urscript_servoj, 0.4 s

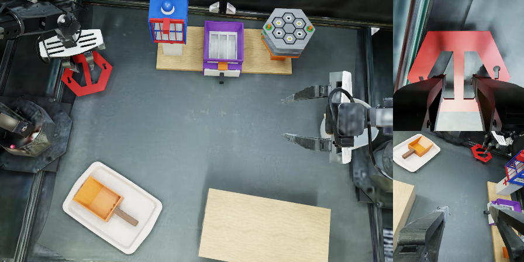R joints 6 -38 36 -18 37 -1, 7 -130 303, 9 83 -55, 94 12 33, 52. L joints 62 -13 51 0 51 -50, 191 360 50, 0 0 -100, 36 -93 0, 30. Camera -225 24 916, 29 2 -96, 10 -99 1
servoj([0.1114, -0.6660, 0.6254, -0.3169, 0.6415, -0.0220]) # right
rq_move(52) # right
servoj([1.0798, -0.2283, 0.8913, -0.0048, 0.8891, -0.8676]) # left
rq_move(140) # left

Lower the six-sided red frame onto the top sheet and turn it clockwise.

rq_move(51) # right
servoj([1.0806, -0.1713, 0.9120, -0.0037, 0.8179, -0.8592]) # left
rq_move(138) # left
